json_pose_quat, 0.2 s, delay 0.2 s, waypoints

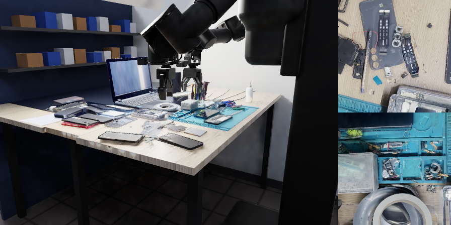R 359 -108 110, 2 5 -100, 100 -5 1, 74. L 328 179 136, 0 0 -100, 17 -99 0, 67. Camera -266 1089 352, 52 -82 -26, -84 -54 0
{"right": {"position": [0.359, -0.108, 0.110], "rotation": [0.013, -0.723, -0.690, -0.023], "gripper": 0.074}, "left": {"position": [0.328, 0.179, 0.136], "rotation": [0.000, -0.996, -0.085, 0.001], "gripper": 0.067}}

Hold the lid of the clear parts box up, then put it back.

{"right": {"position": [0.371, -0.108, 0.110], "rotation": [0.002, -0.706, -0.708, -0.002]}, "left": {"position": [0.328, 0.181, 0.136], "rotation": [0.001, -0.996, -0.085, 0.001], "gripper": 0.066}}
